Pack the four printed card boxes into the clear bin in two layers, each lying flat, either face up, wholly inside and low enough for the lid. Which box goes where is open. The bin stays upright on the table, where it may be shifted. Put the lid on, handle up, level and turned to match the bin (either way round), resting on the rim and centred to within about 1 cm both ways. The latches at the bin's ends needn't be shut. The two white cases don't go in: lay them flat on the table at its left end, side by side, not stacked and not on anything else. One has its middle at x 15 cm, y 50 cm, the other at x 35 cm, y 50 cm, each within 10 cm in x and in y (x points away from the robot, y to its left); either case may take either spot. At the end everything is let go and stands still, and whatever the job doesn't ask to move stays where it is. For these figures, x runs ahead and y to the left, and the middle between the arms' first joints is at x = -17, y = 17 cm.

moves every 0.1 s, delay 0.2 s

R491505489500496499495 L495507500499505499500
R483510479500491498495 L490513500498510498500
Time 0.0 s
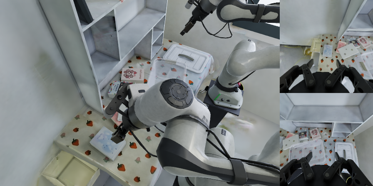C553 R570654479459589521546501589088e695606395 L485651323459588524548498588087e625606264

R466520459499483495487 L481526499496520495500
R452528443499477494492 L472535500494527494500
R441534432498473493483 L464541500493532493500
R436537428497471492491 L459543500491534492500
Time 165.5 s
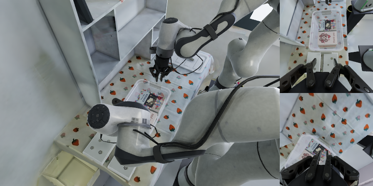C553 R534698422494599488597509525026e645578425 L487690339514593533588504453069e584579283

R530498552510458500509 L490506497497501498500
R534500560510458500505 L493506497497500498500
R542506571509465501507 L497506498
R548510579507471501500 L499503498
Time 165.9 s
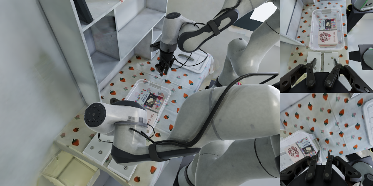C553 R543698435499600492577506564035e651578426 L485691339515594531588502452069e581579284

R553515584506481501500
R554517585505488501500e523505496 L502498499
R552520585505494502500e514503495 L503497499
R550521586506497502500 L503497500
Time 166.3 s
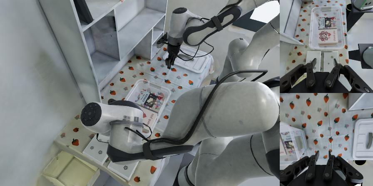C553 R558702456501600495555503583040e659579428 L484692338516594529588500452069e578578286

R549523587506499502500 L503497500
R549524587505500501500 L503497500
R549525588505500500505 L503497500
R550528591505501499505 L503498500
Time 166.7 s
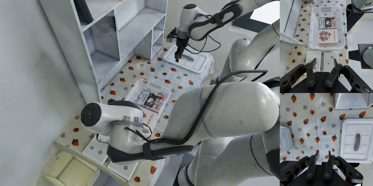C553 R574708478499600496552504585040e662580427 L484692338516594529588500453069e578578286

R551531594505501497505 L503499500
R553533598505501495500 L503500500
R550539596506500493500 L503502500
R545546592505500493500 L502503500
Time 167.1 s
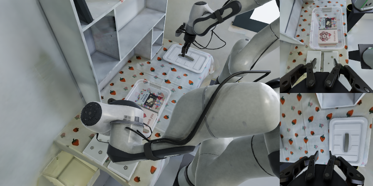C553 R589714498493600495553508584045e660580430 L484691338516594530588500453069e579578285

R531552575505500492500 L501502500
R521555561505500491500
R511543545506499490500
R507529535505498490500
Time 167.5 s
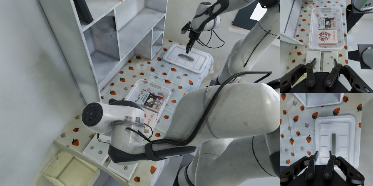C553 R601724516491599495554509584045e646579440 L485692338516594530588500453069e579578285

R504515528505499492500
R502506524505499495500
R501501522505500497500
R502501521505500497500
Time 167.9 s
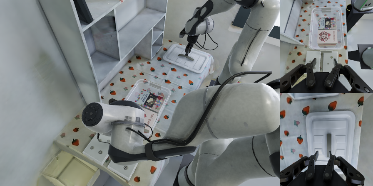C553 R602732520497600496554505584045e631581447 L485692338516594530588500453069e579578285

R503502518504500497500
R504504513502500496500
R504505508501500496500
R503504504
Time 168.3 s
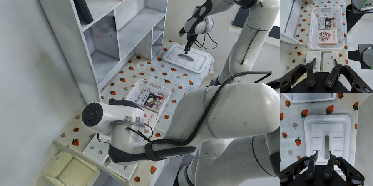C553 R602731524497600499554502584045e629581448 L484692338516594530588500453069e579578285

R501502501
hold
R500498498
R500498498
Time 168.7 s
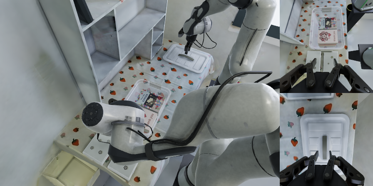C553 R603733526500600500553500585045e626582449 L484692338516594530588500453069e579578285

R500497498
R499498498
R499498497
R499498497
